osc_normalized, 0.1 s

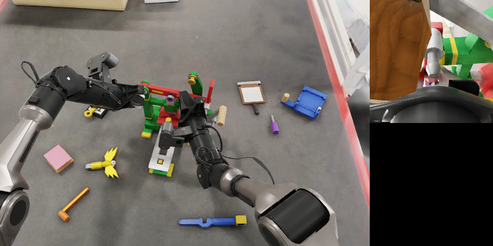R 523 -17 166, 97 25 2, 0 8 -100, 22. L 499 103 181, 37 -57 -73, 17 82 -55, 17. Camera 22 -23 795, 56 0 -83, 1 -100 0

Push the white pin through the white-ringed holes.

[0.000, 0.000, 0.000, 0.000, 0.000, 0.000, 1.00, 0.018, -0.007, -0.018, -0.001, 0.004, 0.001, 1.00]
